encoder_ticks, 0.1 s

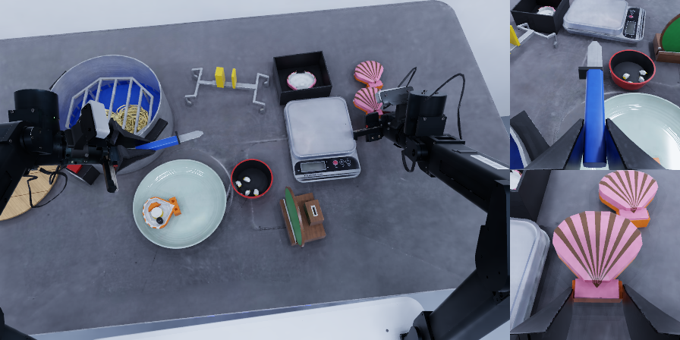R joints -7 107 58 5 -10 -9, 477 -328 44, 73 10 -68, 13 -99 0, 37. L joints -1 102 81 -46 55 66, 394 164 154, 20 -81 -55, -97 -24 1, 15. Camera 60 -22 763, 40 -2 -92, -10 -100 -2
1970,3265,2709,2106,1931,1941,37,2037,3210,2964,1519,2673,2796,15

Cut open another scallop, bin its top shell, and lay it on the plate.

1969,3186,2750,1977,1863,1871,0,1966,3213,2945,1544,2688,2798,0
